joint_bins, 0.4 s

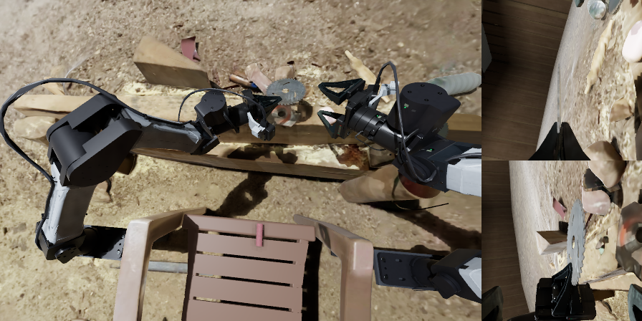R joints 32 91 42 31 -11 82, 373 -165 167, 70 64 -31, -17 -27 -95, 86. L joints -45 140 80 63 18 76, 406 -55 118, 45 -89 4, -19 -13 -97, 2. Camera 60 1 564, 34 6 -94, 8 -100 -4

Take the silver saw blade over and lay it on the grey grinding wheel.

132 142 132 142 129 134 222 128 128 128 128 128 128 0
